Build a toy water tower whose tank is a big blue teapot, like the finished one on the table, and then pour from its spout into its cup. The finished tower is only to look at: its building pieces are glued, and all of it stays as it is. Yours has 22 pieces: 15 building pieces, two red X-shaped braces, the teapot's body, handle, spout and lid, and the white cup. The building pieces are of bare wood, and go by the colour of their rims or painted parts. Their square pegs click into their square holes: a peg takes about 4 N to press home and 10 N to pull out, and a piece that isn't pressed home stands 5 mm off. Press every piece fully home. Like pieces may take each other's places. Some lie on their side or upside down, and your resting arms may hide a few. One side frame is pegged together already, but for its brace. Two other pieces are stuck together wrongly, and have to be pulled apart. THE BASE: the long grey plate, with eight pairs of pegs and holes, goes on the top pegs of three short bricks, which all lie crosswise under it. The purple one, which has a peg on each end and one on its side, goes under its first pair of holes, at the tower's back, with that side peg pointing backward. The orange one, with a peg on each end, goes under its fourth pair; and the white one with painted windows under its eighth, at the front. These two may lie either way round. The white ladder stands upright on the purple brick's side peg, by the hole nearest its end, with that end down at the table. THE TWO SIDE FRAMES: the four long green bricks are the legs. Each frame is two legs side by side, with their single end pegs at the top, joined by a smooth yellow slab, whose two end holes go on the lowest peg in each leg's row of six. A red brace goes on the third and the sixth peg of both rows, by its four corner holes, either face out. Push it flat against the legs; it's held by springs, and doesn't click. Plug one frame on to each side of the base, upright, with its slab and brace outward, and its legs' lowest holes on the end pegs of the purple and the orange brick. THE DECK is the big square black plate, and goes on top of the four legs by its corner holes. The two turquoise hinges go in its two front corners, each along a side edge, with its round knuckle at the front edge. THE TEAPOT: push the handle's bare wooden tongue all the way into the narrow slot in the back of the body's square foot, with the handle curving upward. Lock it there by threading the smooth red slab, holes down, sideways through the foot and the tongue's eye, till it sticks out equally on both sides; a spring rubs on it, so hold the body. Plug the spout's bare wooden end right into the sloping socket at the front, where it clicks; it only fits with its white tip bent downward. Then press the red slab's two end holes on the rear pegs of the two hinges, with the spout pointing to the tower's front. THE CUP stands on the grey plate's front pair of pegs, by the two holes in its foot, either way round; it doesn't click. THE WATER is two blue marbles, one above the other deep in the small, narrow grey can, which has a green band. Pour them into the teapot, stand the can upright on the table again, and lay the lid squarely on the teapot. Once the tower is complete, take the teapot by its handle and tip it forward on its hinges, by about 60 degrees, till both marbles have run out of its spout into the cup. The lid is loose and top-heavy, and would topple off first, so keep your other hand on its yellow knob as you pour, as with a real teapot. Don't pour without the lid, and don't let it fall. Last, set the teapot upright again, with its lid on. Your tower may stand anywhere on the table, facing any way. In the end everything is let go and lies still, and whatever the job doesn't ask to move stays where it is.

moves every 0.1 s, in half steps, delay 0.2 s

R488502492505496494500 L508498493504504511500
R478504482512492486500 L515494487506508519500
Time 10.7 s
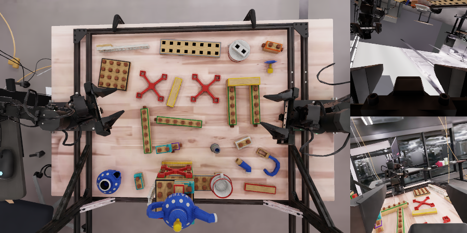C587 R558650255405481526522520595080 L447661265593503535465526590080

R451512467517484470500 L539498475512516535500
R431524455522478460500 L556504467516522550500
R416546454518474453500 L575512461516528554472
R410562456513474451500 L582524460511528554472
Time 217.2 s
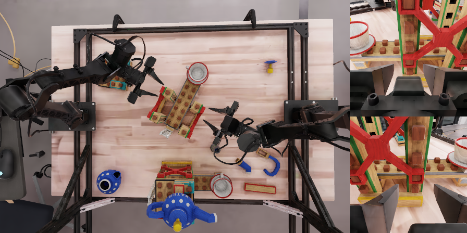C587 R521692253417535543547501588046 L477690275582540458454502411045

hold
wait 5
R520510492500484496500 L489492490502494510500
R537520480497468492500 L479486479503488517500
R544532464498448490460 L452484465507474526460
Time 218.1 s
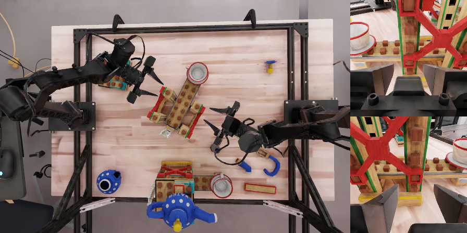C587 R522691253417535543546501589046 L477689275582541459454502411045

R542540451500436491460 L429486458510462534460
R494546457500440496467 L413496464513456533467
R446550465499450502487 L404510473515454529487
R438540481499466506500 L443532490514464520500
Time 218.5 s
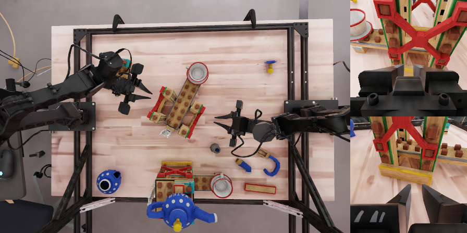C587 R529698246410541511512500599007 L466686268578558477472500404007

R456534490502476505500 L486550502514474513500
R481520497502490501500 L533570505510488503500
R494508499 L559584502507498499500
L551568496505502498500
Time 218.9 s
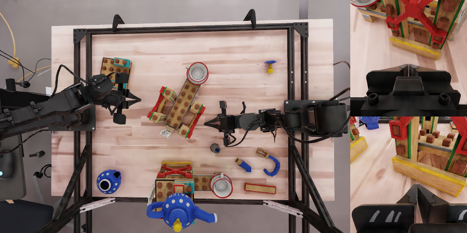C587 R520706243408539491491501600000 L458693267572569500493508401000

L530550493
L513526495
L503510499
hold
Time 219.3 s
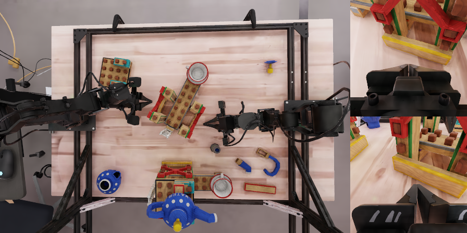C587 R519707242409539490490501599000 L466705266572569502493511401000

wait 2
R490502502 L507502499501502498500
R482504505 L513506495
R475504506 L523506494
R472508506 L528508494
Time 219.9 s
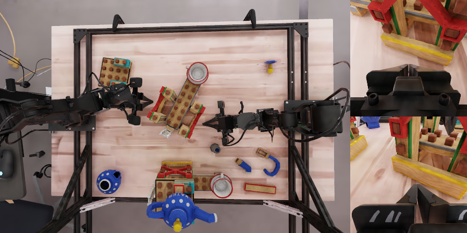C587 R518707243408539491490501600000 L467706266573569502492510401000

R474506507 L528508494
R476506508 L526506493
R484502505 L517502493499500497500
R492498503501500503500 L512498495
